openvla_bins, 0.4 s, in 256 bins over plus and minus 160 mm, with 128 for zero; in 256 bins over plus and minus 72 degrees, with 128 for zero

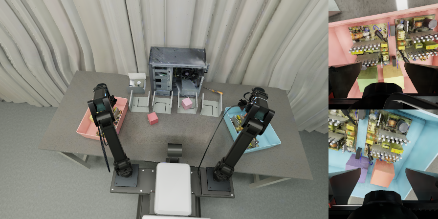R 547 35 1150, 18 43 88, -47 -75 46, 81. L -374 15 1176, -13 48 87, -36 80 -49, 80. Camera 1146, 0 -51 -86

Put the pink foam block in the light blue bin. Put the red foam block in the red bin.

43 100 149 129 101 81 247 223 128 126 129 146 160 248
